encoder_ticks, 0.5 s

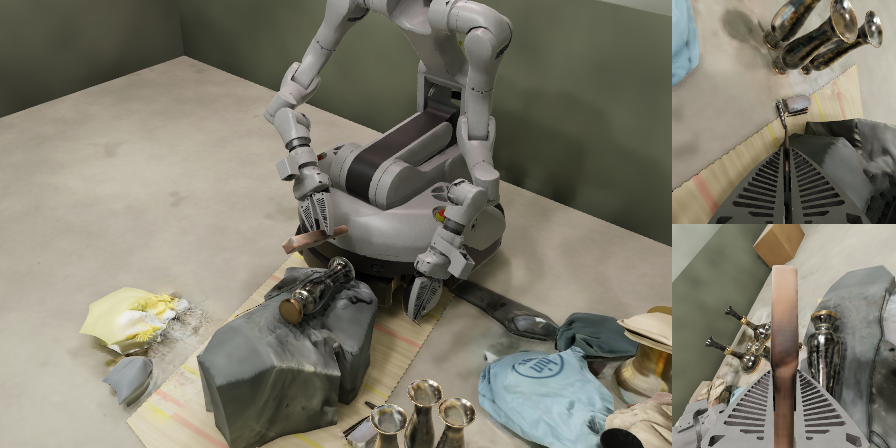R joints -37 -28 -30 -109 88 -47 -24, 508 111 437, 42 73 -54, 34 -68 -65, 27. L joints 64 -11 -38 -111 -85 53 56, 427 351 249, 53 -5 -85, 81 -26 52, 5. Camera 1588 1107 1470, -62 -55 -56, -66 75 0
1627,1728,1702,812,3053,1508,1779,27,2773,1921,1616,786,1082,2652,2686,5

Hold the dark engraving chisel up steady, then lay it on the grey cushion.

1633,1727,1672,775,3004,1505,1731,0,2808,1927,1657,745,1049,2586,2680,2
